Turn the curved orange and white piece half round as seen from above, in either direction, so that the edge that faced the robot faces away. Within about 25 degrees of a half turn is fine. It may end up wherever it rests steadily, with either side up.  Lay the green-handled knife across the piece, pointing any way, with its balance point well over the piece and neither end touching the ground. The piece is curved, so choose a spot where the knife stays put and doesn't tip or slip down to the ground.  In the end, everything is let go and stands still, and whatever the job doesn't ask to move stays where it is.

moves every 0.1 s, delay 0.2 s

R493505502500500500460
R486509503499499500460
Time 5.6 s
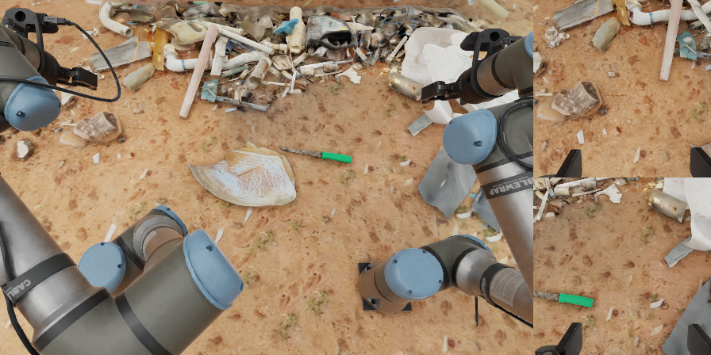C562 R610646381502589546600499498087 L391640381498586550600503499087

R469519507498498500460
R458526510496497499477
R444536514495496499493
R440539515494495499500
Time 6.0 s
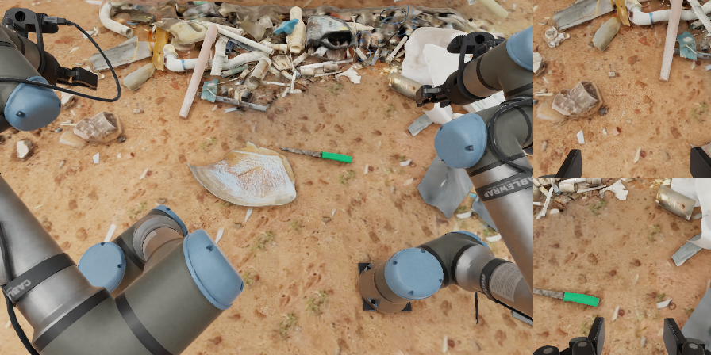C562 R600652383501590544600499500047 L391640381498586550600503499087

R436541515493494499500
R436541515492493498500
R436541515491493498500
R436541515491492499500
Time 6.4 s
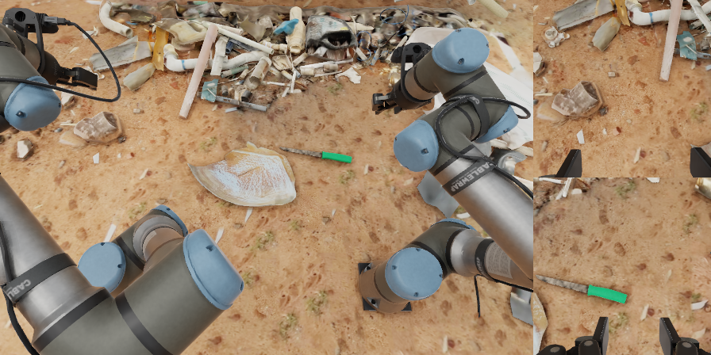C562 R577666388500593536600497507047 L391640381498586550600503499087

R436540515491492499500
R436540515491492499500
R436540515491492498500
R436540515490492498500
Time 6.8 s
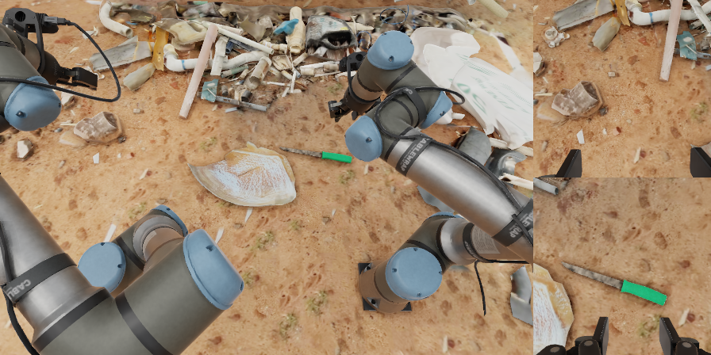C562 R554682394499597524598497518047 L391640381498586550600503499087

R435540516491492498500
R435540516491493499500
R435540515492493499500
R436540515492493499500
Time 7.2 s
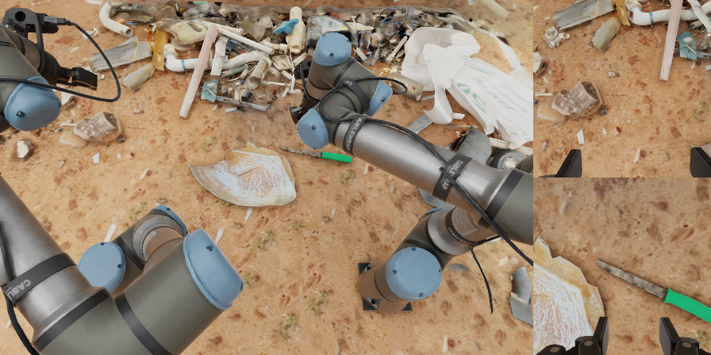C562 R527699400499599511596498529047 L391640381498586550600503499087

R436541515493494499500
R436541516494495499500
R441538514495496499500
R446534513497497500500
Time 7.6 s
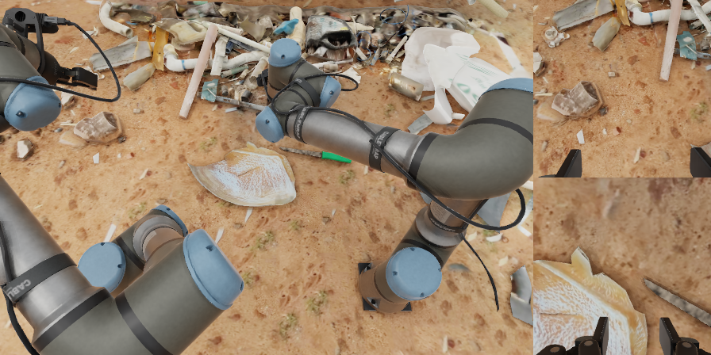C562 R504714405500600502593499536047 L391640381498586550600503499087

R461524509
R472517507
R487507503
R494503502
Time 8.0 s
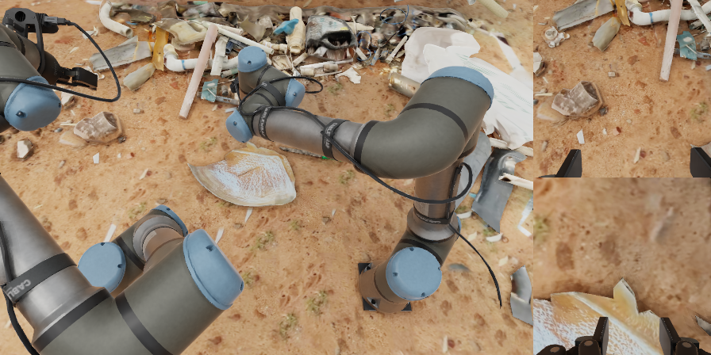C562 R491722409500600500593500538047 L391640381498586550600503499087

hold
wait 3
R499507502
R499514504
R498527507
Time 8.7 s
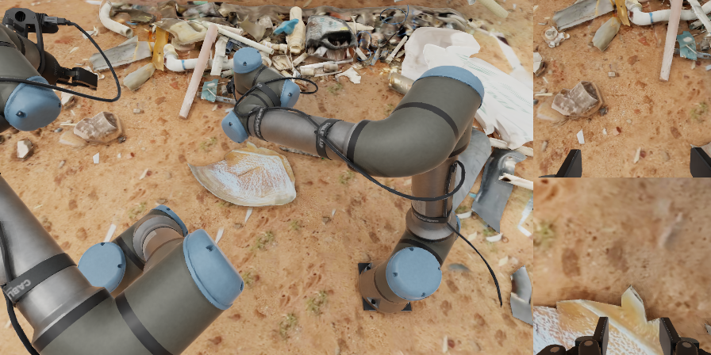C562 R489724409500600500593500538047 L391640381498586550600503499087

R498535509
R499537506
R500532503
R502525499
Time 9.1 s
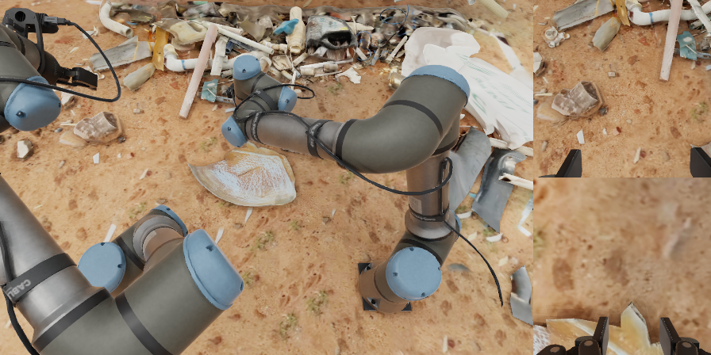C562 R488735412500600501593500538047 L391640381498586550600503499087

R502521498
R503515496
R502512495
R501506496499501499460
